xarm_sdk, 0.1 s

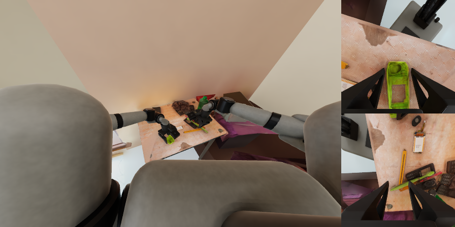R 454 -133 97, -6 17 -98, 95 32 0, 46. L 383 52 16, -34 -26 -91, -63 78 1, 62. Base. Camera 62 58 599, 70 -1 -72, 0 -100 2
right.set_servo_cartesian([454.2, -133.4, 96.6, -179.9, -10.3, 108.9])
right.set_gripper_position(437)
left.set_servo_cartesian([383.0, 51.9, 16.1, 179.4, -25.0, -141.0])
left.set_gripper_position(584)
base.move(0.0, 0.0, 0.0)

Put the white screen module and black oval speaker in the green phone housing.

right.set_servo_cartesian([454.1, -133.4, 96.4, -179.9, -10.3, 108.9])
right.set_gripper_position(440)
left.set_servo_cartesian([379.2, 48.6, 31.3, 179.7, -25.5, -142.1])
left.set_gripper_position(590)
base.move(-0.1, 0.0, 0.0)
